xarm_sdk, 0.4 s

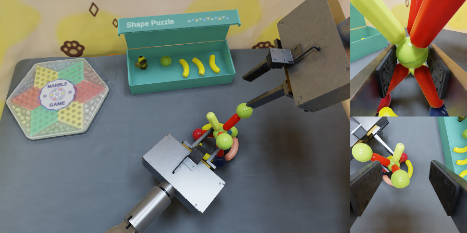R 534 -191 230, 0 51 -86, 100 1 0, 52. L 490 -141 86, 73 -66 -19, -67 -74 -1, 33. Camera 285 -43 647, 41 1 -91, 1 -100 -1
right.set_servo_cartesian([533.6, -190.6, 230.2, 179.8, -30.5, 90.8])
right.set_gripper_position(473)
left.set_servo_cartesian([489.5, -141.2, 85.9, -177.0, -79.0, -45.2])
left.set_gripper_position(300)

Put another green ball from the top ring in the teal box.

right.set_servo_cartesian([521.9, -215.1, 208.3, 180.2, -30.1, 89.3])
right.set_gripper_position(466)
left.set_servo_cartesian([491.2, -135.9, 84.7, -176.6, -79.0, -45.2])
left.set_gripper_position(237)
